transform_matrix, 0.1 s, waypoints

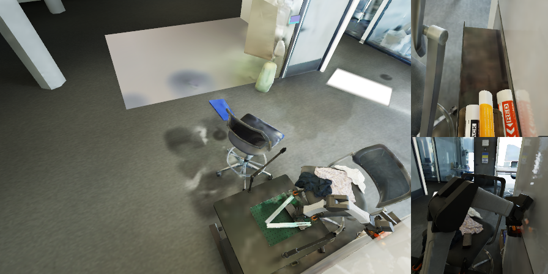R 400 -303 155, 84 -6 -54, -2 -100 9, 28. Camera -874 -213 1658, 26 59 -76, 91 -41 0
matrix: 0.546 -0.017 0.838 0.400 0.064 -0.996 -0.062 -0.303 0.835 0.087 -0.543 0.155; gripper: 0.028

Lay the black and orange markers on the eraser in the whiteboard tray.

matrix: 0.540 -0.031 0.841 0.400 0.058 -0.996 -0.074 -0.305 0.840 0.089 -0.536 0.158; gripper: 0.022
